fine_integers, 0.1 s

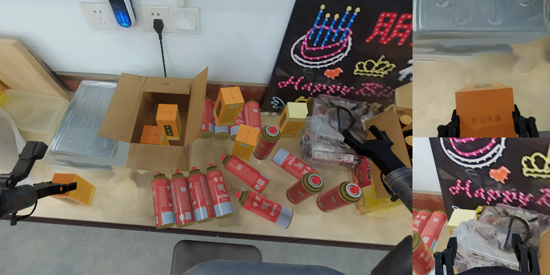R 466 -337 289, 93 24 -27, 24 -97 -2, 72. L 302 514 144, 45 1 -89, 2 -100 0, 62. Camera 129 60 837, 47 3 -88, 7 -100 0
46569,-33675,28918,-23677,-2706,-17886,7235,30161,51366,14445,-30482,-340,-7310,6197

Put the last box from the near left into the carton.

46553,-33086,28693,-23549,-2987,-17793,7240,30079,51376,15185,-30490,-342,-7269,2173
